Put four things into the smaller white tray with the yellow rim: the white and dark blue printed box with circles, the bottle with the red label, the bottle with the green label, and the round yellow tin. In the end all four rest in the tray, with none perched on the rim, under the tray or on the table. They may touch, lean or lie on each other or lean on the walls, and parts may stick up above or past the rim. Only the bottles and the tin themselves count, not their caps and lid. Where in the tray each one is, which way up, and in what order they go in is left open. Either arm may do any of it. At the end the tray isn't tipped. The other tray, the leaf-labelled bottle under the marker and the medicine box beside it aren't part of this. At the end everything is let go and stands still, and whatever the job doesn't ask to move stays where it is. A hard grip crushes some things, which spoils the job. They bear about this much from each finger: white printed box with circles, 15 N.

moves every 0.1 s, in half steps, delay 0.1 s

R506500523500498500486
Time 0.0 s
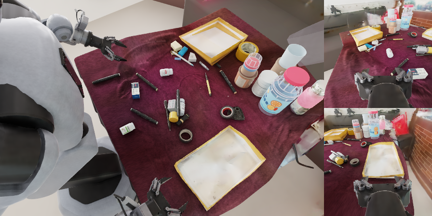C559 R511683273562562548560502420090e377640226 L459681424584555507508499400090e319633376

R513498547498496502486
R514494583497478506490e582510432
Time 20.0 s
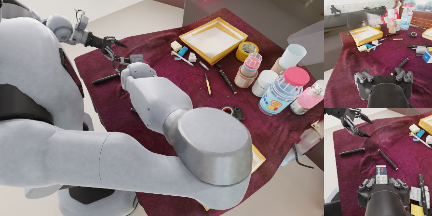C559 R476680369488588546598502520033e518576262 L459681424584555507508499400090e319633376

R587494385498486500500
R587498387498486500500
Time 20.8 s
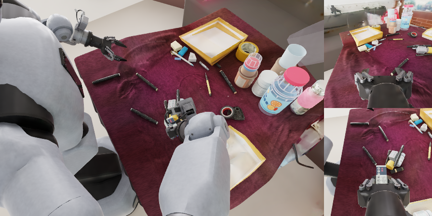C559 R510678322476588541588502547033e498569222 L459681424584555507508499400090e319633376

R599502386498488498500e476542458
R596502392500488498500
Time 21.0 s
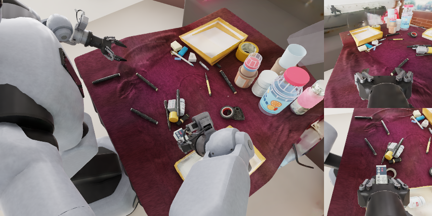C559 R520678310473588539585503552033e495572217 L459681424584555507508499400090e319633376

R594512392502488498500
R593526388500490500500
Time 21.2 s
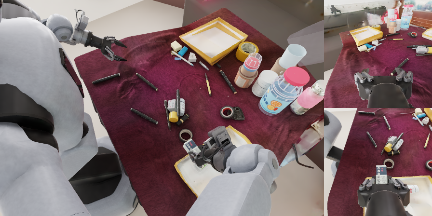C559 R529678299472588538582502558033e494574216 L459681424584555507508499400090e319633376

R577552402498494500500
R565570421e526542518
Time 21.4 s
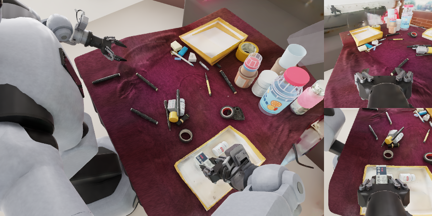C559 R540683287470588537579501562033e496577217 L459681424584555507508499400090e319633376

R535578452e524546516
R518576478
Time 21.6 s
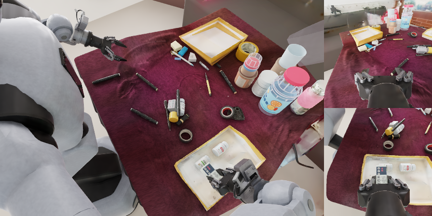C559 R544691281470588536579502561033e499581219 L459681424584555507508499400090e319633376

R506556495
R502540496
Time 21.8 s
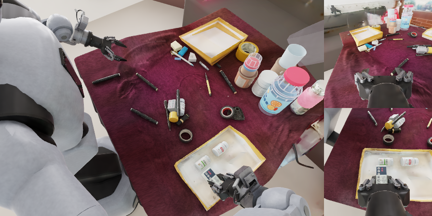C559 R544696280470588536579502561033e500583220 L459681424584555507508499400090e319633376

R502522500500500500514
R500510500500498502511
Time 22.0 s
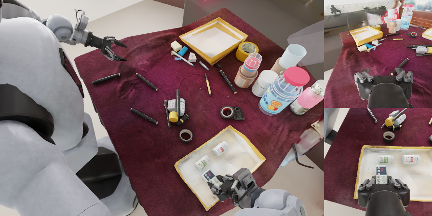C559 R544700280470588536579502561036e501584221 L459681424584555507508499400090e319633376

R500502500500500500507
hold
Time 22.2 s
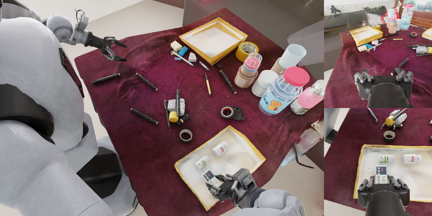C559 R545700280470588536579502562044e502585222 L459681424584555507508499400090e319633376

hold
hold
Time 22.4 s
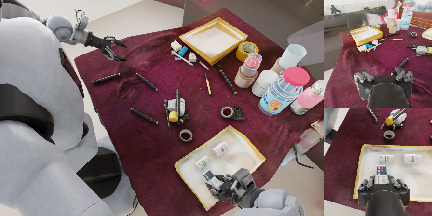C559 R544700280470588536579502561044e502585221 L459681424584555507508499400090e319633376

hold
R502478498
R504458496
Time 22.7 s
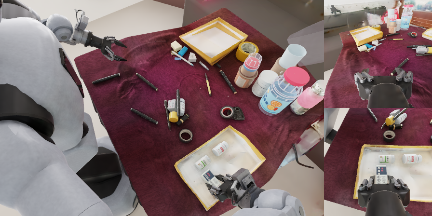C559 R544699280470588536579502561044e501584221 L459681424584555507508499400090e319633376

R501428512500498498500
R493410527498496498500
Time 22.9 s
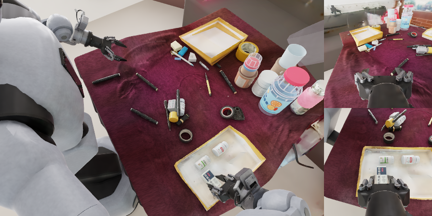C559 R544692279470589535579503561044e499581219 L459681424584555507508499400090e319633376

R476418563493480493500
R461438588489468487500
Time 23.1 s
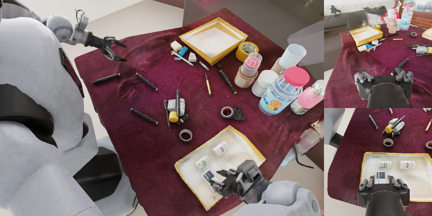C559 R543684284471590531576503565044e499578220 L459681424584555507508499400090e319633376

R443458612484456483500e529466547
R441474614482450480500e539468565
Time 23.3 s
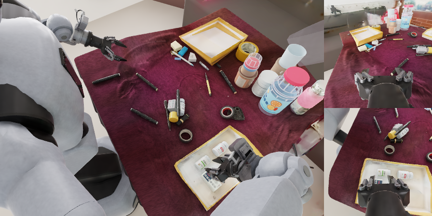C559 R540680292472593524569502572044e500575222 L459681424584555507508499400090e319633376

R435486619484448477500
R437494617486450477500
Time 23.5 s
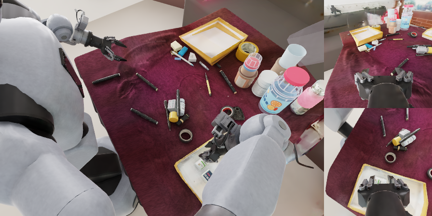C559 R534677307478597510552503586044e506570232 L459681424584555507508499400090e319633376

R437496615487450475500
R439496613489450475500
